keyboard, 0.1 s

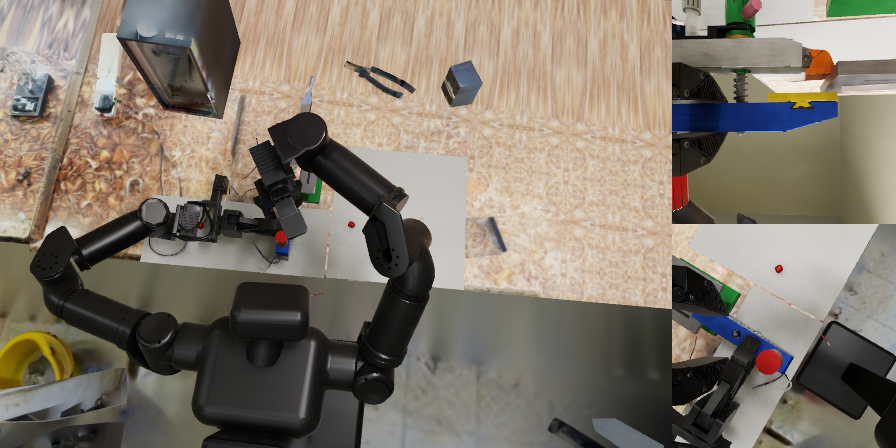R -122 1175 376, 0 100 0, -92 0 -40, 43. L -128 1297 362, 100 1 -9, 1 -100 -1, 26. Camera 1445, 0 96 28, 100 0 0

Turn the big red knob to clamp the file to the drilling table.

L> w1 x26
